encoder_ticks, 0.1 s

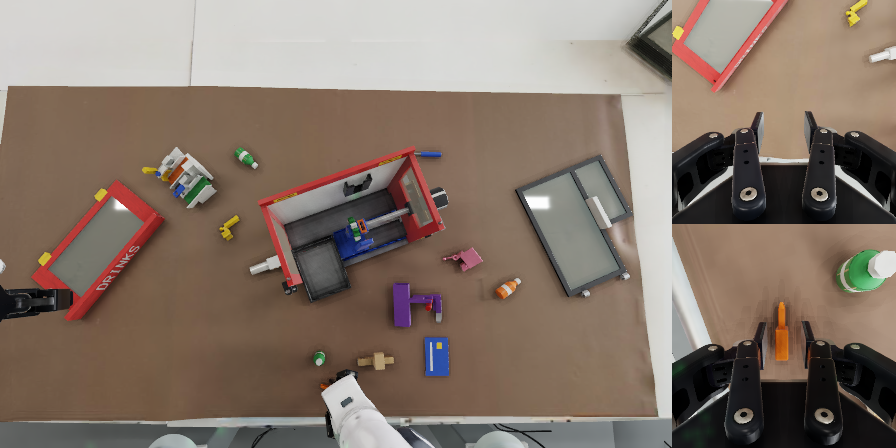R joints 52 -5 11 -156 9 165 -17, 202 10 16, 6 25 -97, 96 -29 -1, 31. L joints -21 -27 15 -117 7 93 -9, 420 419 342, 0 0 -100, 7 -100 0, 40. Camera 451 20 890, 14 -2 -99, 0 -100 2
2640,1986,2176,273,2150,3931,1859,31,1808,1746,2215,712,2123,3102,1946,40

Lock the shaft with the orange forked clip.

2637,2002,2181,276,2130,3943,1874,30,1808,1746,2215,712,2123,3102,1946,40
